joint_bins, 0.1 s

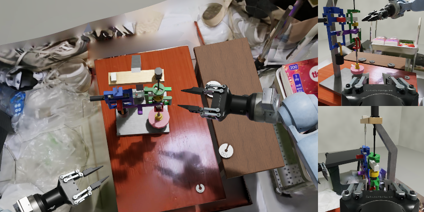R joints -57 45 15 94 31 -2 -55, 452 -104 279, 33 91 -27, 94 -34 0, 40. L joints 15 -21 82 -94 -44 -46 9, 304 138 164, 40 -88 -26, -91 -41 0, 32. Camera 108 6 1352, 30 -4 -95, -13 -99 0

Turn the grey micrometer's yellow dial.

131 130 126 125 127 128 126 98 128 128 128 128 128 128 128 78
